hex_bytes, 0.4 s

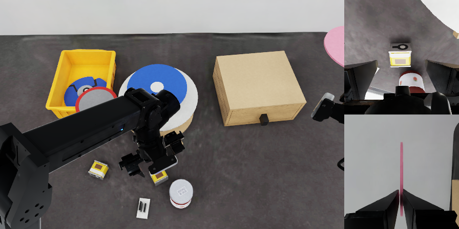R 387 426 361, 25 1 97, 0 100 -1, 4. L -45 680 246, 11 97 -20, 88 0 47, 76. Camera 734, -1 86 51, 100 1 0

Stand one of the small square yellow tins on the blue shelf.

800800800800800800FFF80180180480B8077FF230
